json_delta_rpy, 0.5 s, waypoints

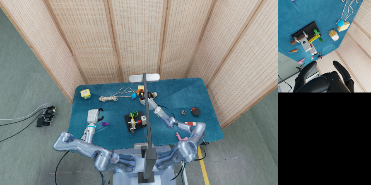R 438 -34 450, 93 30 -21, -11 77 63, 52, tips -36 94 120, -52 132 137, -52 87 95, -55 85 65, -70 83 53. L 371 301 270, 37 -70 -60, 86 3 51, 34, tips 22 98 119, 45 122 139, 38 76 82, 48 74 63, 62 70 51. Camera -181 36 1406, 54 -2 -84, -6 -100 -1

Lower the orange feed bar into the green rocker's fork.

{"right": {"position": {"x": 0.1, "y": -0.1, "z": -0.1}, "rotation": {"roll": 0.1, "pitch": 0.0, "yaw": 0.0}, "grip": 0.02, "thumb": {"thumb_x": -0.1, "thumb_y": -0.2, "thumb_z": 0.2}, "index": {"index_x": 0.0, "index_y": -0.3, "index_z": 0.0}}, "left": {"position": {"x": 61.9, "y": -163.3, "z": 93.6}, "rotation": {"roll": -17.4, "pitch": 3.8, "yaw": -17.3}, "grip": 0.32, "little": {"little_x": -0.1, "little_y": 0.0, "little_z": -0.2}}}
